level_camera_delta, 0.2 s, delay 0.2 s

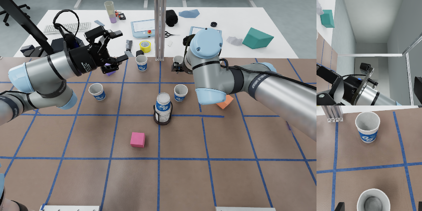R 137 497 466, 5 87 49, 100 0 -9, 87. L -111 306 406, 86 0 50, 0 -100 0, 88. Camera 734, 0 87 49, 100 0 0

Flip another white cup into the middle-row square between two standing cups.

R420491398500494500501 L500500500500500500499
